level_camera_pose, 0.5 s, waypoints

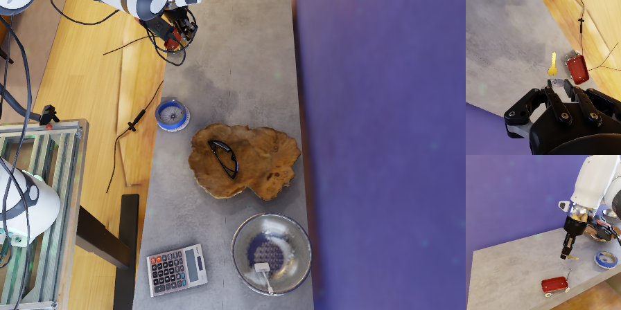R -153 816 843, 10 98 20, -72 -7 69, 32. Camera 937, 0 89 45, 100 0 0
R462704461510598520428493569032

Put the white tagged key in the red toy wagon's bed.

R453708480506598521420493559000
